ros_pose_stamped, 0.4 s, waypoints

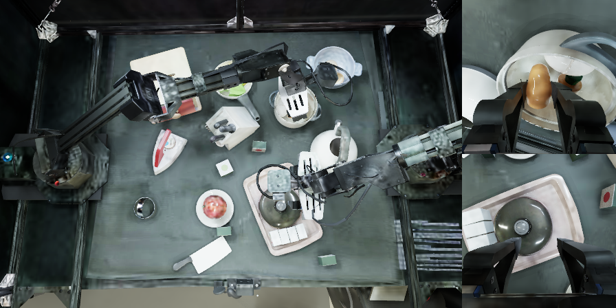R -85 -117 82, 0 35 -94, 100 -1 0, 47. L 140 -155 41, -19 -36 -92, 96 14 -25, 25. Camera -196 25 925, 24 1 -97, -1 -100 -1
right_pose: {position: {x: -0.0846, y: -0.1170, z: 0.0825}, orientation: {x: -0.698, y: -0.694, z: -0.124, w: 0.124}}
right_gripper: {position: 0.0474}
left_pose: {position: {x: 0.1403, y: -0.1552, z: 0.0406}, orientation: {x: 0.625, y: 0.753, z: -0.201, w: 0.044}}
left_gripper: {position: 0.0249}

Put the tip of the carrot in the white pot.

right_pose: {position: {x: -0.0904, y: -0.1138, z: 0.0900}, orientation: {x: -0.698, y: -0.694, z: -0.124, w: 0.122}}
right_gripper: {position: 0.0462}
left_pose: {position: {x: 0.1400, y: -0.1546, z: 0.0403}, orientation: {x: 0.625, y: 0.753, z: -0.201, w: 0.043}}
left_gripper: {position: 0.0377}
